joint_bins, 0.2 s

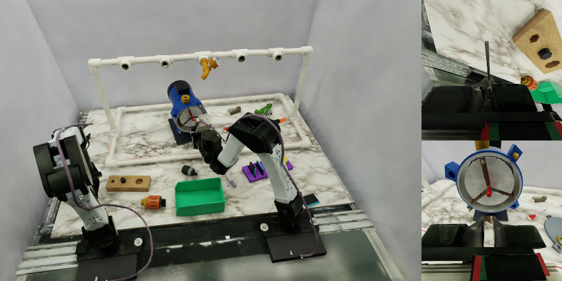R joints 43 121 48 73 29 0, 424 -18 111, 97 24 0, 24 -97 0, 15. L joints 17 84 55 -66 -4 -13, 172 366 88, -10 4 -99, 51 -86 -9, 5. Camera -425 22 886, 71 -9 -70, -12 -99 0

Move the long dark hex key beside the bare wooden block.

134 114 118 117 131 131 0 108 134 135 122 128 104 0
